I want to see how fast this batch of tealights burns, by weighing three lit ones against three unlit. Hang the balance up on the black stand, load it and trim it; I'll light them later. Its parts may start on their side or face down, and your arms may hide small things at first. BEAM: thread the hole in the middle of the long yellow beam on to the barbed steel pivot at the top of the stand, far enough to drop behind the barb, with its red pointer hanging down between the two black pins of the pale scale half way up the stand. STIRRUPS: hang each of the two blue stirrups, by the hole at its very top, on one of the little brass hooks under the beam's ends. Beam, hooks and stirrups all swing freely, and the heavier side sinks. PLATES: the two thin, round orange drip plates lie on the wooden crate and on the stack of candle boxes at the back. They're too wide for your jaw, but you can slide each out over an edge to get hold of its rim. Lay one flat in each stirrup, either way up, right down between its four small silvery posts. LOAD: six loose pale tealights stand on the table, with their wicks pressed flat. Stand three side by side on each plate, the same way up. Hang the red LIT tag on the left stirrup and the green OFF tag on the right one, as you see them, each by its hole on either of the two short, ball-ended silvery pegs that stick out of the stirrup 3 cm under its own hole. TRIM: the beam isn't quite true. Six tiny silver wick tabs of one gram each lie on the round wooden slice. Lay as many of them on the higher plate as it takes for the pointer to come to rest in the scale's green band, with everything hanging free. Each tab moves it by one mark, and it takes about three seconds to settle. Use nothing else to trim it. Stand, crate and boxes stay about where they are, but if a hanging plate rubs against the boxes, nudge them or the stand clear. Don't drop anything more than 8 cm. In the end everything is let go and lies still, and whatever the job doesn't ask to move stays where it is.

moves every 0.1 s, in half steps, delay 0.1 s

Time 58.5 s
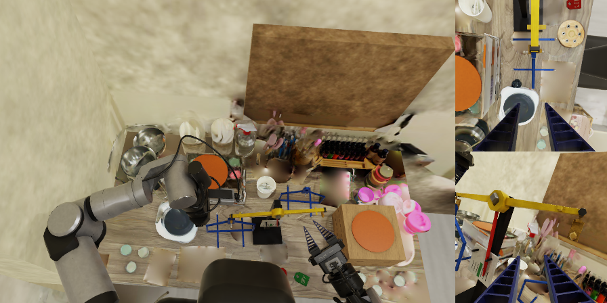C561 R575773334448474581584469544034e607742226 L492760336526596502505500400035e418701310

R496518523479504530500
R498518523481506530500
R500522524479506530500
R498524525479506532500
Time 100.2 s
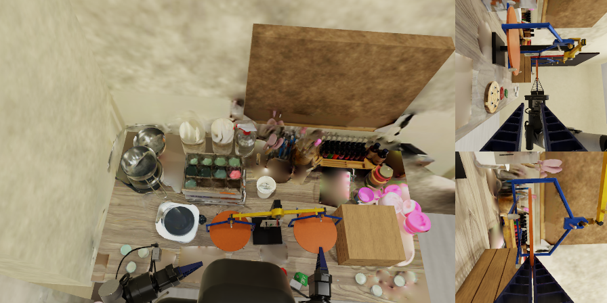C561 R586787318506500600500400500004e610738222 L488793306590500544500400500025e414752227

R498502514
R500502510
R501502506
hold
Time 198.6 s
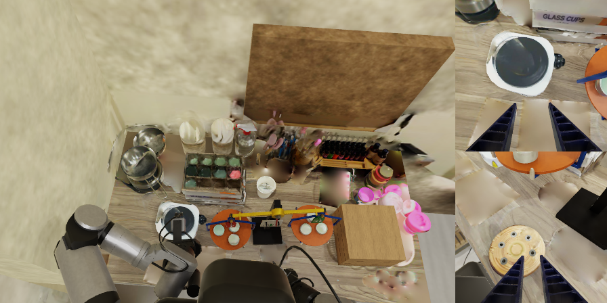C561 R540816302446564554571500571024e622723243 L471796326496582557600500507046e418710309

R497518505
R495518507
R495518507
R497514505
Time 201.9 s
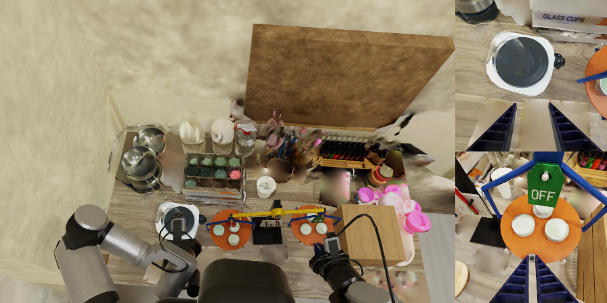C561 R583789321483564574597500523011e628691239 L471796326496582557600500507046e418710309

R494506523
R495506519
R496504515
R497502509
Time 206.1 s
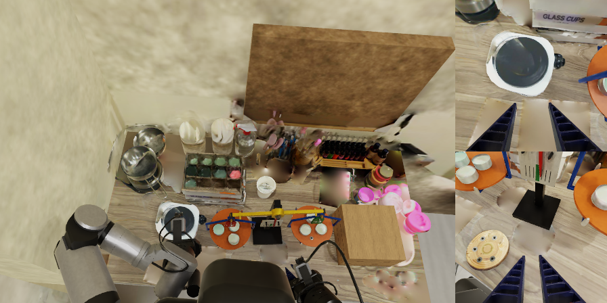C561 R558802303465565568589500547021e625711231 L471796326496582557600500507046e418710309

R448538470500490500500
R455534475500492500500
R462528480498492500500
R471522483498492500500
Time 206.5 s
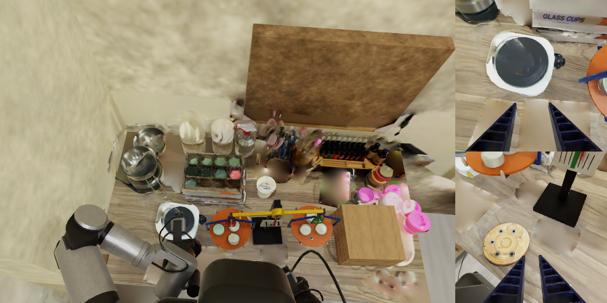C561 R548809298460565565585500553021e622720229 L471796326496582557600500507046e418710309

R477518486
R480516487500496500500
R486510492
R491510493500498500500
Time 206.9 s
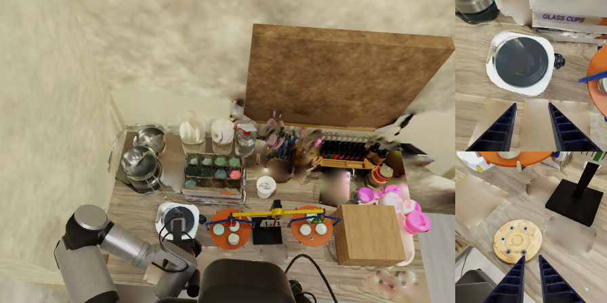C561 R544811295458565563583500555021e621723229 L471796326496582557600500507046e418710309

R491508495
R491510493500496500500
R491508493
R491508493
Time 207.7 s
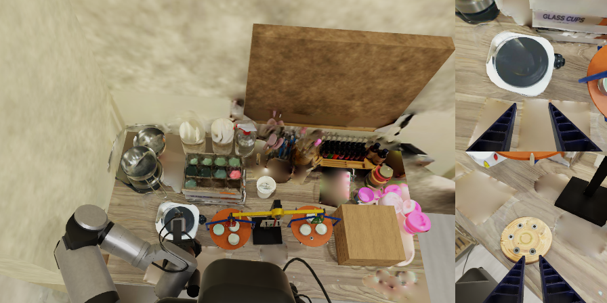C561 R541814294456565562582500558021e619727228 L471796326496582557600500507046e418710309

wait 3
R497516505
R493528509
R495520507
R497516507
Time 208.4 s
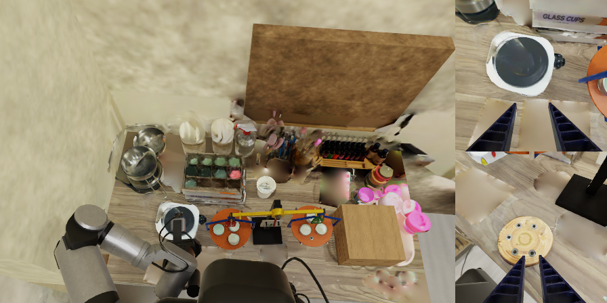C561 R540817295456565563582500557021e618729228 L471796326496582557600500507046e418710309

R495518507
R495518505
R494514503
R496510503
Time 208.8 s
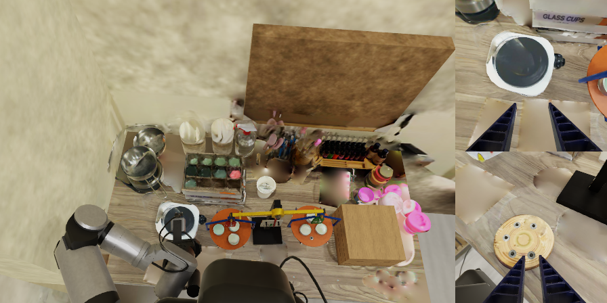C561 R539820296456565563582500557021e616732229 L471796326496582557600500507046e418710309

R496510503
R498510500
R498510500
R498512502
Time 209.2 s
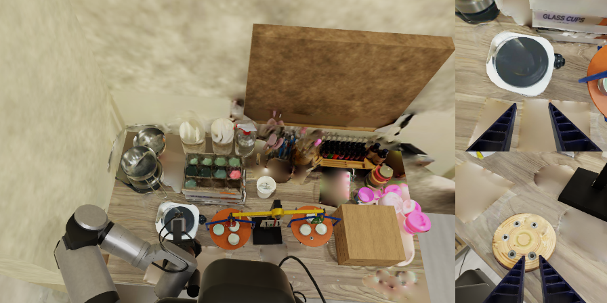C561 R539822297456565562582500558021e615733229 L471796326496582557600500507046e418710309

R498506502500500500487
R500502500500500500487
R500502498500500500493
hold
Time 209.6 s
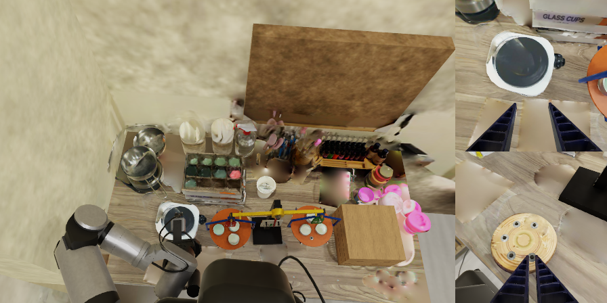C561 R539823297456564563582499558011e615734229 L471796326496582557600500507046e418710309

hold
hold
R504480499
R506456501
R533436515500510502500
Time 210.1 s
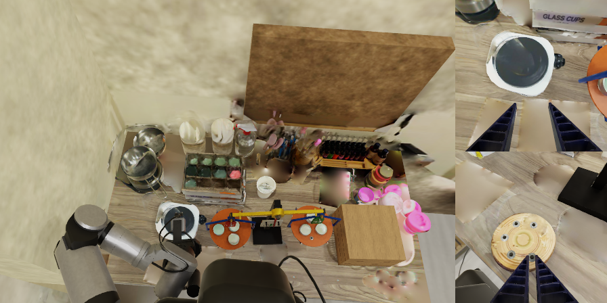C561 R540820297457565562582499557011e617731229 L471796326496582557600500507046e418710309

R559430526500522502500
R568444527500524500500
R559454524500520502500
R559460524502518500500
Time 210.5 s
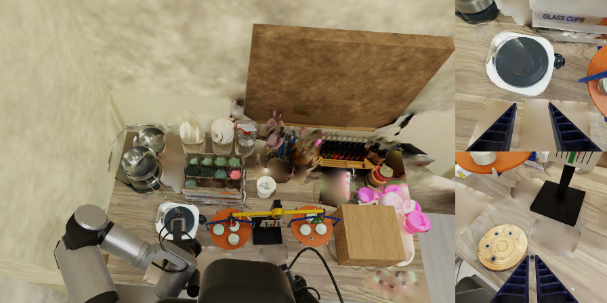C561 R552808302466565568590501544011e621721228 L471796326496582557600500507046e418710309

R537474516502512500500
R535474514500512500500
R548468518500516500500
R559460524502520500500
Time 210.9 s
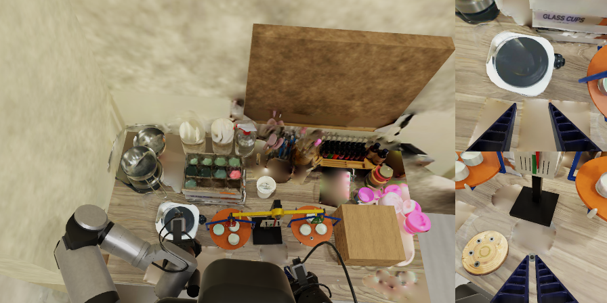C561 R562803305474565572594500534011e624714227 L471796326496582557600500507046e418710309

R535474514500512502500
R535474514500510500500
R548468518500516500500
R557462525502520500500
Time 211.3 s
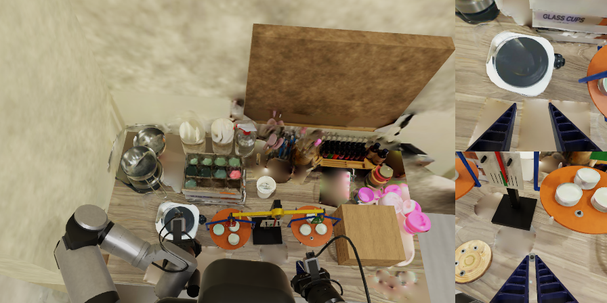C561 R572797309482565574597500524011e626707228 L471796326496582557600500507046e418710309

R533474515500512500500
R535474516500510500500
R548468520500516502500
R553466523502518500500
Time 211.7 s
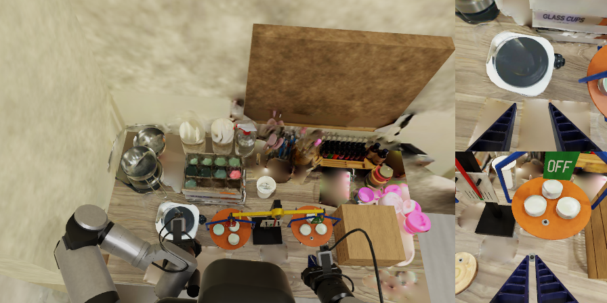C561 R582792312490565576599500512011e627700230 L471796326496582557600500507046e418710309

R534482533502512500500
R519494541500506500500
R512498534
R503502528
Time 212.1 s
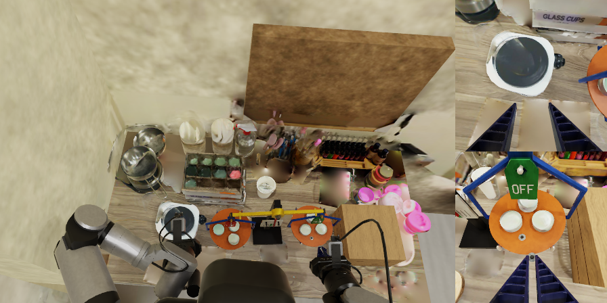C561 R588789319495565576600500506011e627698233 L471796326496582557600500507046e418710309

R498510525
R496508525
R497506519
R497504517
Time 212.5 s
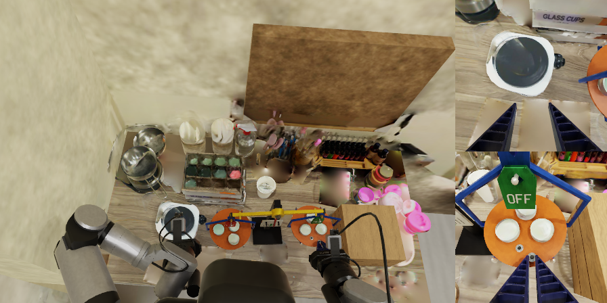C561 R587791323495565576600500506011e627702234 L471796326496582557600500507046e418710309

R498502511
R497504507
R497508507
R497510507
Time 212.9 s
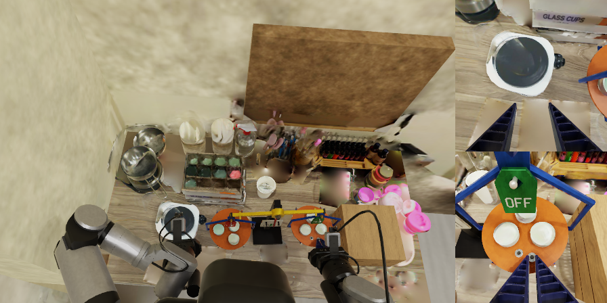C561 R587792325495565576600500506011e627704235 L471796326496582557600500507046e418710309

R497508509
R497506505
R498500502502500500511
R498500500500500500511
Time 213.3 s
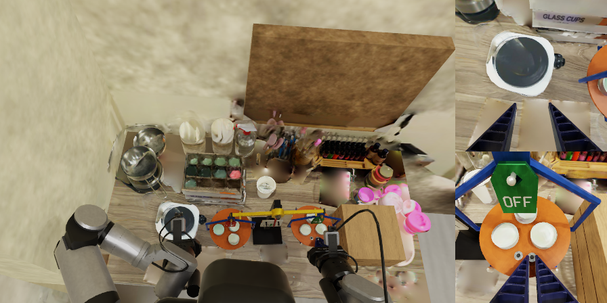C561 R587794326495564576600500506013e627706235 L471796326496582557600500507046e418710309

R498500500500500500508
hold
hold
hold
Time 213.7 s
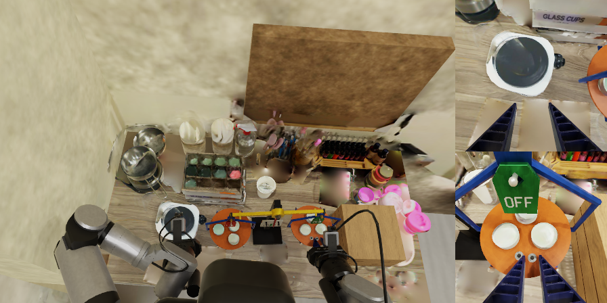C561 R587794326495564576600500506021e627706235 L471796326496582557600500507046e418710309

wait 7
R501490484
R502482467
R504476453
R505474446
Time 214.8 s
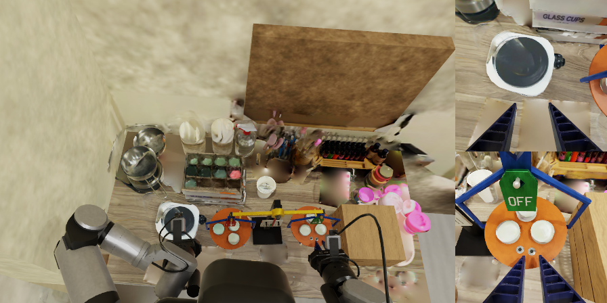C561 R588791320496564577600500506021e627701233 L471796326496582557600500507046e418710309

R502484463
R509494470498500500525
R518494473500502500525
R519498468498500500514
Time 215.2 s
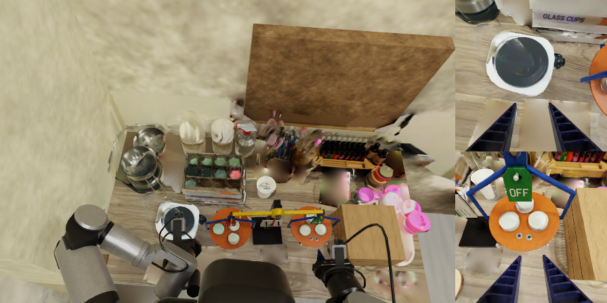C561 R590788313496564577600499505043e627692231 L471796326496582557600500507046e418710309

R514498473
R511500480
R510500486500500500515
R508500488500500500515
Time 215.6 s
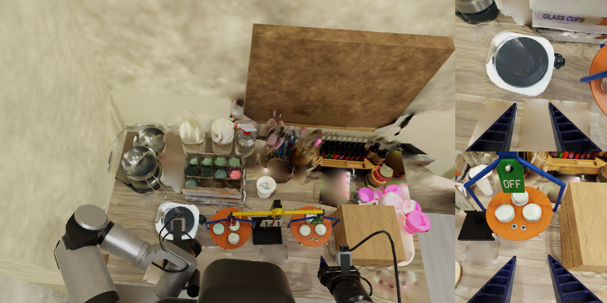C561 R592787309495564577600500506051e627686232 L471796326496582557600500507046e418710309

R510502488498500500509
R510502490
R511502492
R511500492
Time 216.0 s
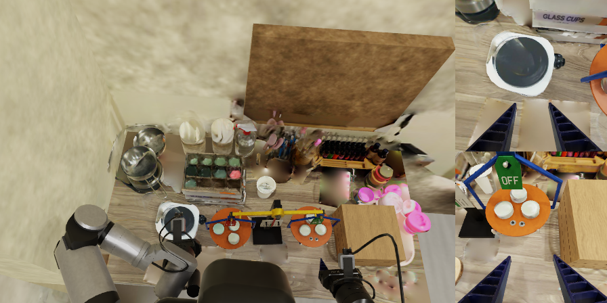C561 R593787307495564576600501506059e627683234 L471796326496582557600500507046e418710309

R509500494
R506502497
hold
hold
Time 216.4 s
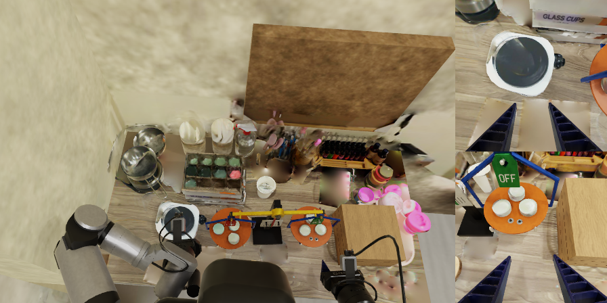C561 R594787307495565576600500506059e627682235 L471796326496582557600500507046e418710309

hold
hold
hold
hold
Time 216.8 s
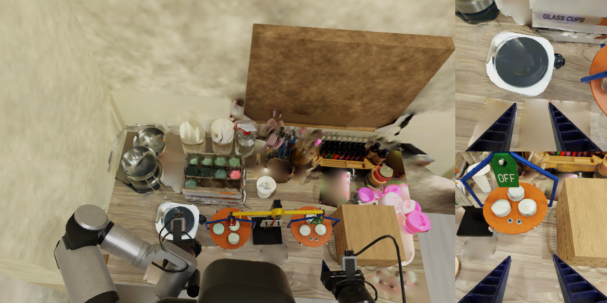C561 R595787307495565576600500506059e627682235 L471796326496582557600500507046e418710309

hold
hold
hold
hold
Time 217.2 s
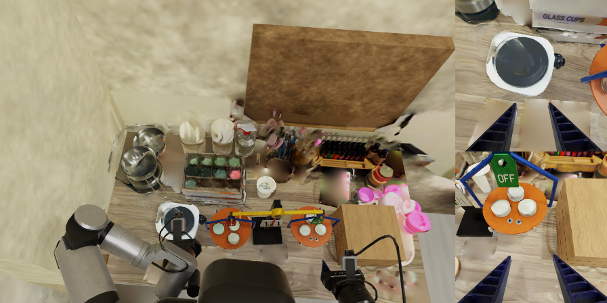C561 R595787307495565576600500506059e627682235 L471796326496582557600500507046e418710309

hold
hold
hold
hold
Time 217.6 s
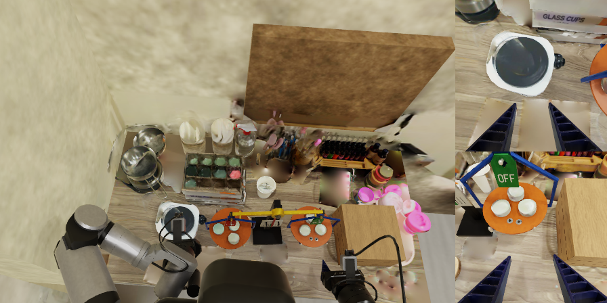C561 R595787307495565576600500506059e627682235 L471796326496582557600500507046e418710309

hold
hold
hold
hold
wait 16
done
